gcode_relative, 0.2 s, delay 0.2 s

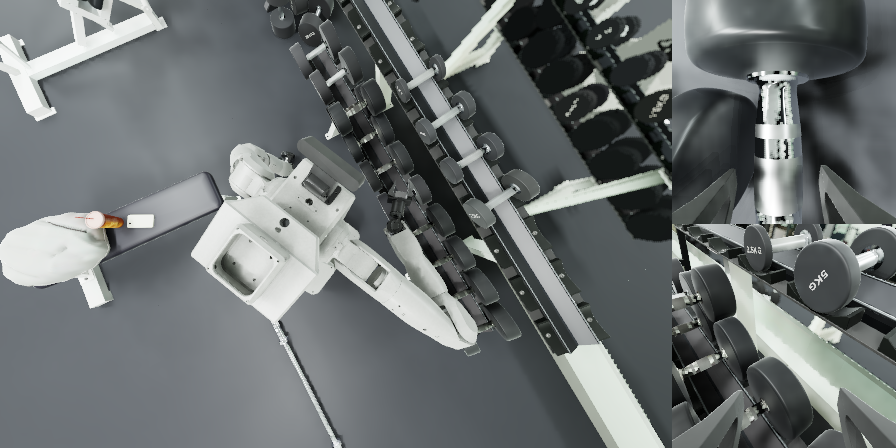R 414 -205 744, 90 42 -9, 43 -87 24, 57. L 268 524 71, 23 46 -86, 41 -85 -34, 50. Base. Camera -20 -115 1708, 10 4 -99, 62 -79 4

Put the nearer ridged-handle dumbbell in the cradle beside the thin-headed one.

T1 G91 G1 X0.0 Y0.0 Z0.0 A0.0 B0.0 C0.0 S58.2
T2 G91 G1 X-0.7 Y1.7 Z-1.7 A0.1 B0.0 C0.0 S47.1
